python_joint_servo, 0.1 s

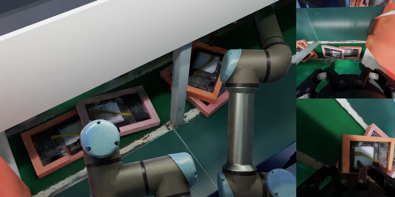R joints 57 -35 39 -81 -85 -70, 733 -506 106, -16 20 -97, -58 77 26, 70. L joints 72 -128 112 -104 -83 -14, 370 273 439, 50 -2 -87, 3 100 -1, 88. Camera -82 351 1275, 48 -29 -83, -51 -86 0
right.servo_j([0.995, -0.602, 0.686, -1.413, -1.489, -1.217])
right.gripper.move(0.070)
left.servo_j([1.259, -2.227, 1.957, -1.819, -1.451, -0.247])
left.gripper.move(0.088)

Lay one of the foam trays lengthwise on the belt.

right.servo_j([0.995, -0.598, 0.707, -1.432, -1.489, -1.217])
right.gripper.move(0.058)
